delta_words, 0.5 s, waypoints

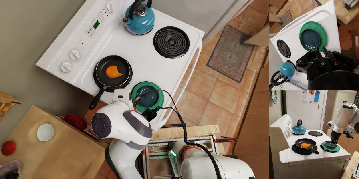R 9 663 81, 28 92 29, -69 40 -61, 24. Camera 749, 1 97 22, 100 -1 0

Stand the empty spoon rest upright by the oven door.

R right 13 down 6 near 11 tipnear 1 cw 1 tipright 2 open 1
